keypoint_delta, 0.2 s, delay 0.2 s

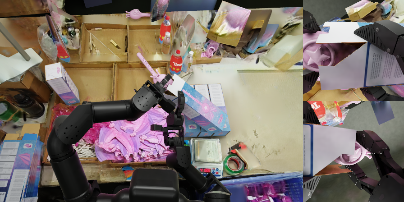R 130 973 516, 4 -21 98, 42 -88 -21, 86. L 67 940 567, 30 58 75, -63 72 -30, 67. Camera 1282, 0 90 43, 100 -1 0

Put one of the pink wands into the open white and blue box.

R500500500507485497493515503 L500500500474529488524472513
